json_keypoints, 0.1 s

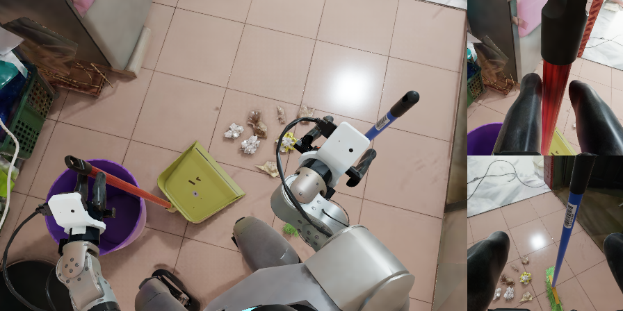R 110 -319 841, 11 -89 -43, -99 -12 0, 70. L 372 48 751, 78 -57 -26, -57 -82 7, 20. Camera 87 -48 1473, 19 -17 -97, -66 -75 0
{"right": {"points": [96.5, -211.6, 893.0, 154.4, -313.4, 840.7, 64.9, -324.5, 841.1]}, "left": {"points": [278.9, 116.6, 782.1, 360.8, 31.9, 752.0, 383.5, 64.2, 749.1]}}

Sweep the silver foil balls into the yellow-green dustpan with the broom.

{"right": {"points": [91.8, -217.6, 889.3, 142.4, -323.9, 838.3, 52.0, -329.1, 839.9]}, "left": {"points": [278.9, 116.6, 782.1, 366.5, 39.9, 751.3, 378.0, 56.2, 749.8]}}
